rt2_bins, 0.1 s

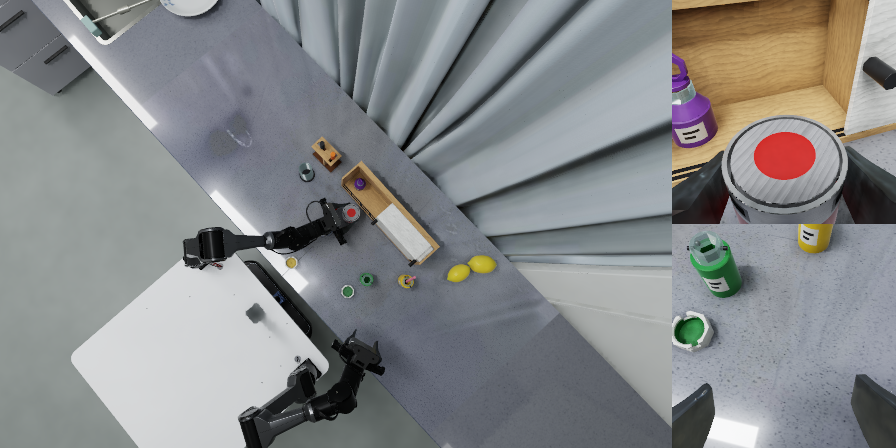R 261 -298 140, 63 22 -74, 33 -95 0, 69. L 500 31 52, 91 -26 -33, -27 -96 0, 60. Camera 358 -55 1299, 6 7 -100, 75 -66 0

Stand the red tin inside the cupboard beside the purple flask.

0 128 128 128 128 128 128 84 128 128 128 127 128 127 210
